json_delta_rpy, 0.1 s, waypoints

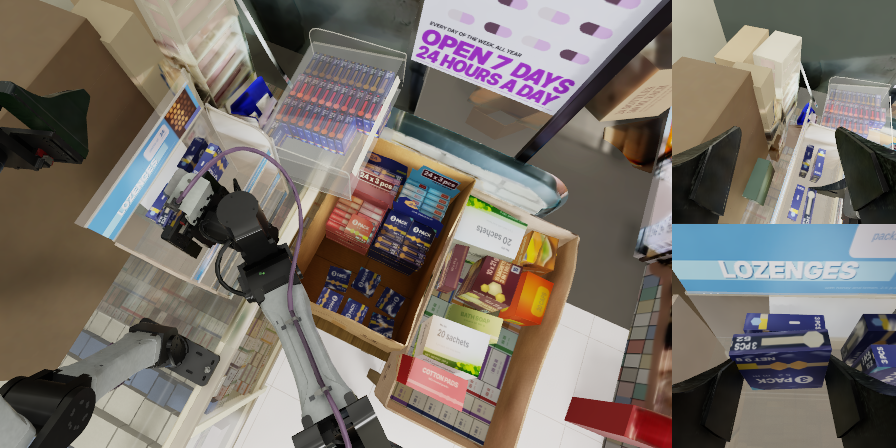R 246 257 589, -2 99 -13, 100 2 -1, 71. L 256 315 875, 94 33 -8, 34 -94 0, 87. Camera 159 -87 1228, 27 13 -95, 43 -90 0

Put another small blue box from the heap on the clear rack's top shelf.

{"right": {"rotation": {"roll": 0.5, "pitch": -0.3, "yaw": 0.0}, "grip": 1.00}, "left": {"position": {"x": -0.2, "y": -0.4, "z": 0.6}, "rotation": {"roll": 0.1, "pitch": 0.3, "yaw": 0.1}}}
